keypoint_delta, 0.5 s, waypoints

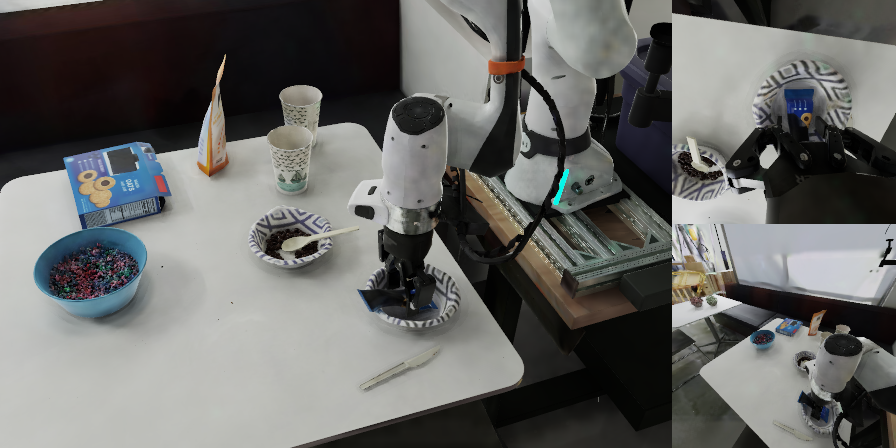R 114 827 810, 1 100 0, 41 0 -91, 61. Camera 852, 1 64 77, 100 -1 0

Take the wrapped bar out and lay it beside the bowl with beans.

R501500501515500462482500537
